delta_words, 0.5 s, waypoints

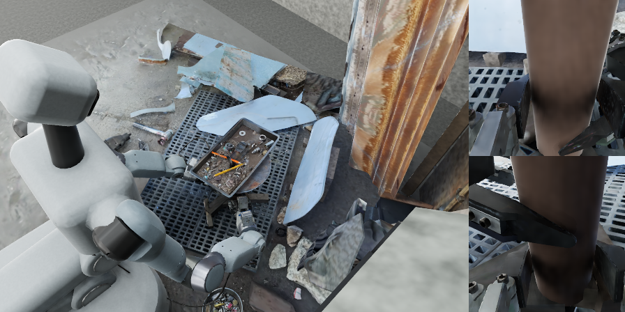R 32 1398 832, -20 30 93, 98 0 20, 48. L 40 1359 825, 94 24 -25, -26 0 -97, 48. Camera 1466, 1 80 60, 100 -2 0

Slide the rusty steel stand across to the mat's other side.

R left 16 up 12 away 11 ccw 1 close 44 L left 2 up 10 away 10 tipaway 0 close 43
